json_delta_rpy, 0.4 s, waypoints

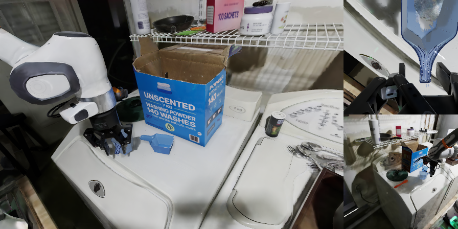R 355 -111 54, -2 1 -100, 70 -71 -2, 44. Camera 198 -513 442, 60 56 -57, 63 -77 -9

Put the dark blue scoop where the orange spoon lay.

{"arm": {"position": {"x": 5.1, "y": -1.8, "z": -2.7}, "rotation": {"roll": -0.4, "pitch": -1.0, "yaw": 0.1}, "grip": 0.00}}
